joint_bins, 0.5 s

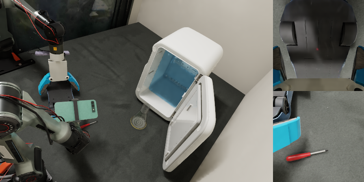R joints -27 79 -16 69 66 -6, 161 -144 48, 11 76 -64, 99 -13 0, 157. L joints 14 102 -86 -8 69 0, 185 1 35, -2 -21 -98, 99 -13 1, 157. Camera 14 -653 786, 52 50 -69, 83 -50 27

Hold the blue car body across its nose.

131 130 130 132 125 126 168 128 128 128 128 128 128 255
